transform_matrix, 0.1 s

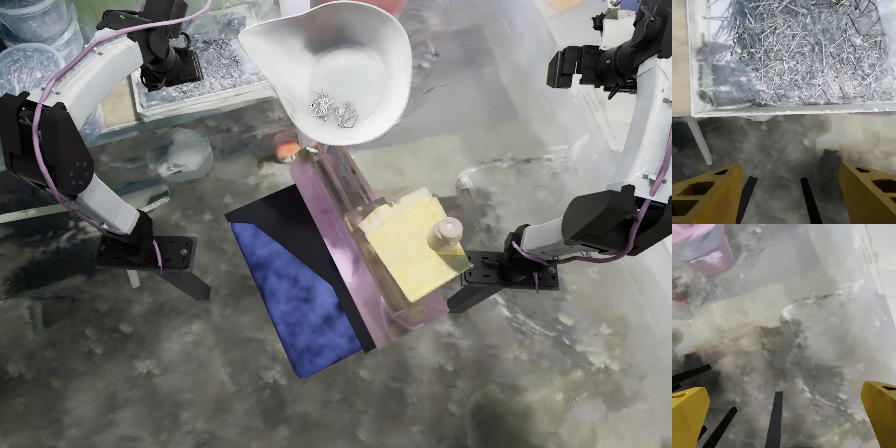R 279 -449 304, 45 -1 -89, -2 -100 0, 94. L 349 341 160, 38 13 -91, 33 -95 0, 59. Camera -262 -20 969, 34 1 -94, 5 -100 1
right matrix: 0.892 -0.017 0.451 0.279 -0.016 -1.000 -0.007 -0.449 0.451 -0.001 -0.892 0.304; gripper: 0.094
left matrix: 0.864 0.326 0.384 0.349 0.299 -0.945 0.129 0.341 0.405 0.003 -0.914 0.160; gripper: 0.059

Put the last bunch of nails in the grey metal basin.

left matrix: 0.873 0.325 0.364 0.371 0.298 -0.946 0.129 0.360 0.386 -0.005 -0.922 0.137; gripper: 0.060
